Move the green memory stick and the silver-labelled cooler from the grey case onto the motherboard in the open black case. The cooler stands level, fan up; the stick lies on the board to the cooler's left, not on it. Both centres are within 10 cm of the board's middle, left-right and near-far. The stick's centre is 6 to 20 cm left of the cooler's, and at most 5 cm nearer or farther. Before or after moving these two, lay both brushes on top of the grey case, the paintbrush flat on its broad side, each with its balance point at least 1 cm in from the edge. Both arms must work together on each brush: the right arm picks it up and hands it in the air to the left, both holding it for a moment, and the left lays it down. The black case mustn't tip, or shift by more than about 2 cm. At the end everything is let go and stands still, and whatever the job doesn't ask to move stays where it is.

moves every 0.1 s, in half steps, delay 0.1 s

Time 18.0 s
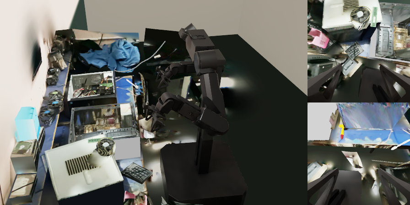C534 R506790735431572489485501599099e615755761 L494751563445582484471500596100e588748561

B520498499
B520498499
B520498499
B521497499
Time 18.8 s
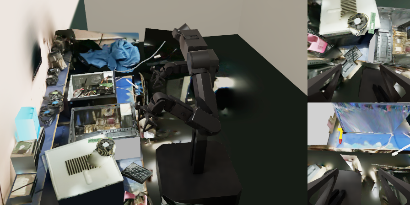C534 R496790734431572489485501599099e605755760 L483751563445582484471500596100e578748561

B520498499
B520498499
B520497499
B521497499
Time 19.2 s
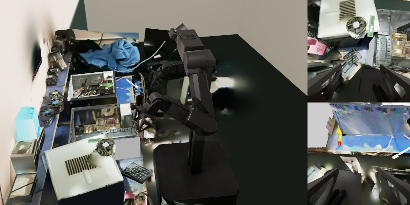C534 R492790734431572489485501599099e600755760 L478751563445582484472500596100e573748560

B521497499
B521497500
B521498500
B520498499
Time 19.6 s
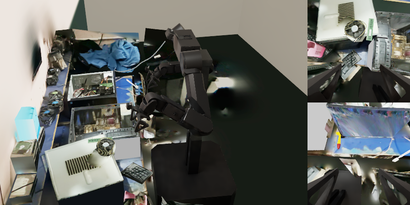C534 R486790734431572489485501599099e595755760 L473751563445582484472500596100e568748560

B520498499
B520497499
B520497499
B520497499
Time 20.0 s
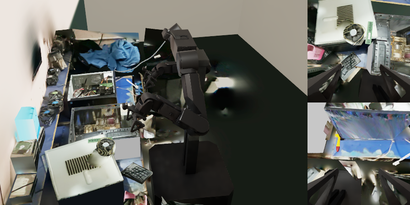C534 R481790734431572489485501599099e590755760 L468751563445582484472500596100e562748560

B521497500
B521498500
B516498499
B511498500
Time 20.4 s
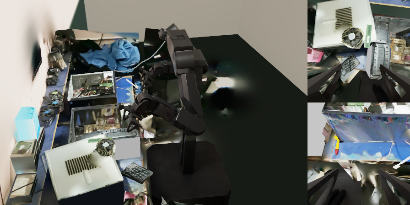C534 R476790734431572489485501599099e586755760 L463751563445582484472500596100e558748560

B506498500
hold
hold
hold
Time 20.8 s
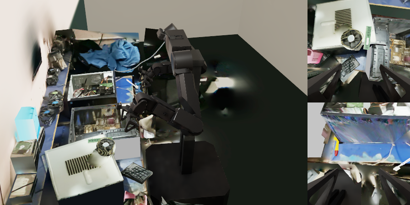C534 R475790734431572489485501599099e584755760 L461751563445582484472500596100e554745558

L493514487510496479500
L486530477518494458500
L477528449509494447500e427326390
L475528445511490447500e415344421
L479536448512490445500
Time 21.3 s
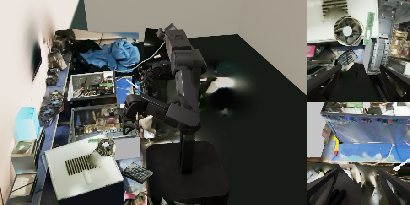C534 R475790734431572489485501599099e584755760 L459756562470595497470494595100e545725545

L479536448513488447500
L477538449507490467500
L478536441497492488500
L489526465500494496500e486486499
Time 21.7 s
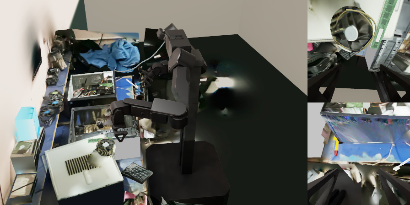C534 R475790735431572490486501599099e584755760 L453762555497600504466495594100e530708539

L497512488e490482499
L499496494
L497488490
L495488491
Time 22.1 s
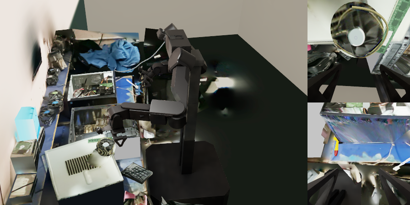C534 R475790735431572490486501599099e584755760 L454767554500600506464495593100e528707539

L495490493
L496492496
L498496496
L498496498
